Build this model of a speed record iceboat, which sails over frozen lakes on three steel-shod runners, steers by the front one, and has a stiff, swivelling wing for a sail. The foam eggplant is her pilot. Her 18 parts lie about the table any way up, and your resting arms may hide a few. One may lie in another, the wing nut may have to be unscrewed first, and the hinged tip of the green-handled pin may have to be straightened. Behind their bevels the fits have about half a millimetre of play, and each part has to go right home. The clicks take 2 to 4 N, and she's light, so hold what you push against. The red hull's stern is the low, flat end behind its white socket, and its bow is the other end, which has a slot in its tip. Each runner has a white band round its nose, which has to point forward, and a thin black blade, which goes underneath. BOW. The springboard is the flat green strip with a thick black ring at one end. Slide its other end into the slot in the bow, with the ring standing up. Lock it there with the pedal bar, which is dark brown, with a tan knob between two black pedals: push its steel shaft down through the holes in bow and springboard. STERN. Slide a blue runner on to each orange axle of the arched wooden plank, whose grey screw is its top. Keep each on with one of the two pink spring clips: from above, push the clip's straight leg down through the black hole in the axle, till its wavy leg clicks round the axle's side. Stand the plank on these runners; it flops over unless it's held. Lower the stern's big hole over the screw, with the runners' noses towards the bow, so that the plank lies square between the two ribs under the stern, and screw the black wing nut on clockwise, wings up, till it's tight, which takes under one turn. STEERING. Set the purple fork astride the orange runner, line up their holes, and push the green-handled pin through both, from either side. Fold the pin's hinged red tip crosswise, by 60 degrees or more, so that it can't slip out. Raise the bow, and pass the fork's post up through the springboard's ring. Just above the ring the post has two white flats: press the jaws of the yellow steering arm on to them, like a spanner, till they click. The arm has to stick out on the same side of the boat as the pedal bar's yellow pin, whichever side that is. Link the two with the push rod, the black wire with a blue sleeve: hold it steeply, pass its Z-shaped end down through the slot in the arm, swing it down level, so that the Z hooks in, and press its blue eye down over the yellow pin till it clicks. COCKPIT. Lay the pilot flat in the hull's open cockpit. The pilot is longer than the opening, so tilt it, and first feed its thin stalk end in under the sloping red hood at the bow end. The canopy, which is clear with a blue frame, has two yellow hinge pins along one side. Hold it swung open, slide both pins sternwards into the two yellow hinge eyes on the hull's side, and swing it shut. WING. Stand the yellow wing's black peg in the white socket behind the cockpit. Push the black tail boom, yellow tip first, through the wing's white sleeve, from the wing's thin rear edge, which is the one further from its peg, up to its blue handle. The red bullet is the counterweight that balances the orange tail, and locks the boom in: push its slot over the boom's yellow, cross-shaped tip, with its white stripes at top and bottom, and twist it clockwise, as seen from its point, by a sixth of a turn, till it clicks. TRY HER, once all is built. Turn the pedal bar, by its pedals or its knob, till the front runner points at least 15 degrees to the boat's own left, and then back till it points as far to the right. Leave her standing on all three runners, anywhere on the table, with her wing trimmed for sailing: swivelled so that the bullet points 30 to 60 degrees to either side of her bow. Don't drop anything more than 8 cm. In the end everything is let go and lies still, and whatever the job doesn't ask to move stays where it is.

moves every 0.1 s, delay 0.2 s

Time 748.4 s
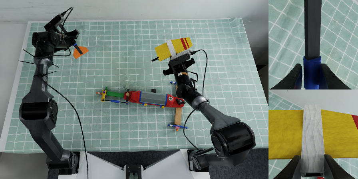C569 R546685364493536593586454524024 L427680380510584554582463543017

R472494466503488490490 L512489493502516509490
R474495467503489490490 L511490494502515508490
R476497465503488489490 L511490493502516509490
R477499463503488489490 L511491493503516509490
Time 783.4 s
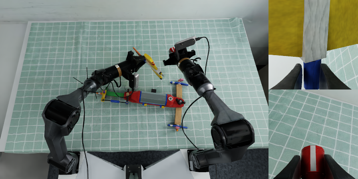C569 R544683370483558580594484531024 L513688360583523551496593463017

R489487476496497496490 L501514490497505497490
R490490474496497495490 L500507492498503498490
R489490470496496495490 L500502495
R488487464495495494490 L500499496
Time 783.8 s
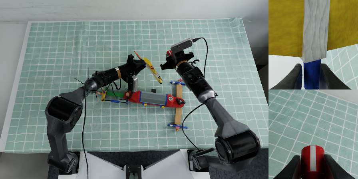C569 R539677361482560578591481536024 L513693358586523546497592460017

R492491474496497495490 L500499496
R493494471495496494490 L500500496
R492496466495495494490 L499500497
R493495460495495493490 L499499498
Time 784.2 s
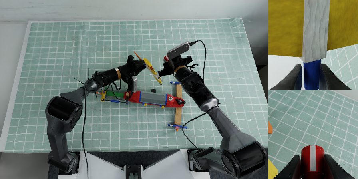C569 R535673352481563575589478541024 L513693358586522545497592460017

R495498470496496494490
R498503470495496493490
R498509466494495493490
R499511461494494492490
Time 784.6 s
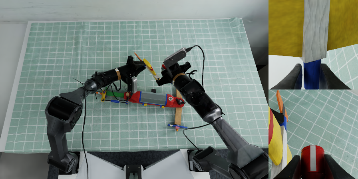C569 R532670340480567572584475548024 L513693357587522545498591460017

R500509470495496494490
R501513478496497494490
R502517484496498494490
R503519486496498495490
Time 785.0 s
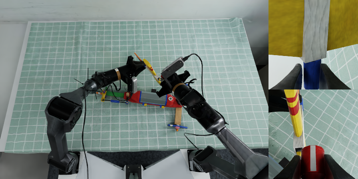C569 R531672329479571567579472554024 L513693357587522545497591460017

R503517488497499495490
R502513490498499496490
R502511492498500497490
R503508495498500497490
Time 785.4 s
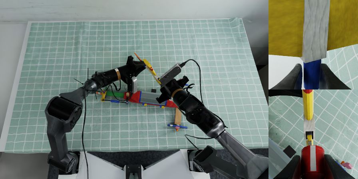C569 R531677325480574565576470557024 L513693357587522545497591460017

R501507499
R500507502
R499508504
R499509505
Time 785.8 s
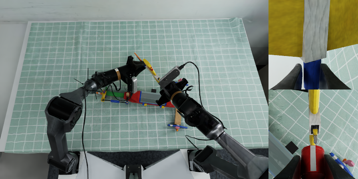C569 R531678324481574564576469558024 L513693357587522545497591460017

R498509505
R499507504
R499506503
R500506502
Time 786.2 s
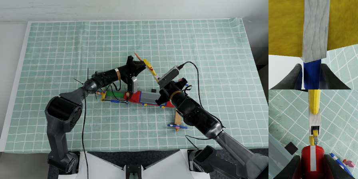C569 R531679324481574564576469558024 L513693357587522545498591460017

R500506502
R500505502
R500504501
R500502501
hold
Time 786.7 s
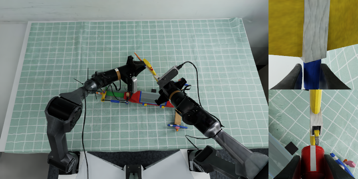C569 R531680325482575564575469558024 L513693357587522545498591460017

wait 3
R501500502500499500490
R502500504
R503501505499498500490
R503501505498498501490
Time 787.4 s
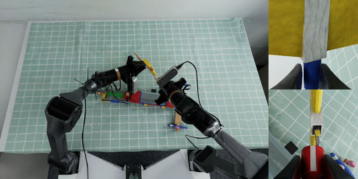C569 R531681325482575564575468558024 L513693357587522545498591460017

R502500504
R500498503
R498496502
R498496502
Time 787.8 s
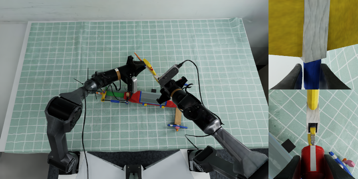C569 R532682326482577561574469560024 L513693357587522545498591460017

R498496502
R499497501
R499498501
hold
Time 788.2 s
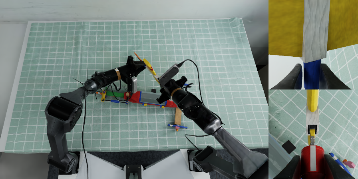C569 R532682326481576562574470560024 L513693357587522545498591460017

hold
hold
hold
R499500500500500500506
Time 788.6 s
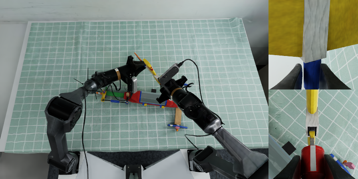C569 R532681326480576562574470560024 L513693357587522545498591460017

R499501501
R497502503
R496502505
R496502506
R497501506
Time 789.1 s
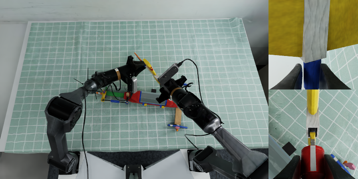C569 R531682327480576561574470561024 L513693357587522545498591460017

R498501504
R499500503
hold
hold
